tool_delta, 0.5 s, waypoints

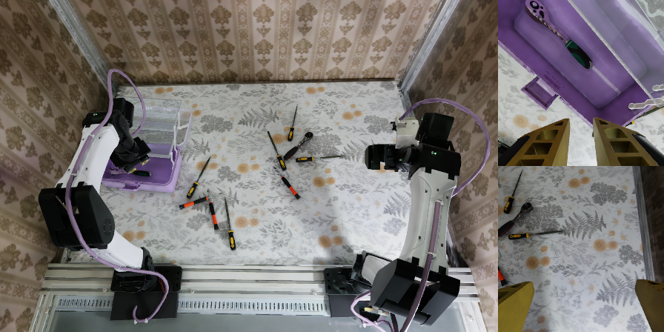R 341 728 424, 2 82 57, 100 -1 -2, 93. L -373 807 462, -10 99 11, 76 1 64, 19. Camera 954, -4 87 49, 100 5 0

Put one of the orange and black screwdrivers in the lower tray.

R500500500500500500501 L431537477501493579499
